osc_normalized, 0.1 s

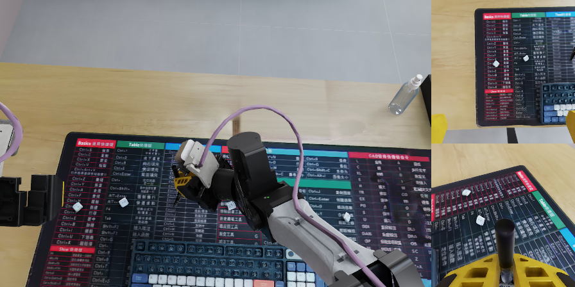R 383 77 125, 26 84 -47, 95 -32 -3, 9. L 271 291 313, 47 -2 -88, 0 -100 2, 94. Camera 75 0 852, 47 2 -88, 6 -100 1

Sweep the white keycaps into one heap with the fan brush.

[-0.007, 0.094, 0.000, 0.017, -0.013, 0.027, 1.00, 0.000, 0.000, 0.000, 0.000, 0.000, 0.000, -1.00]
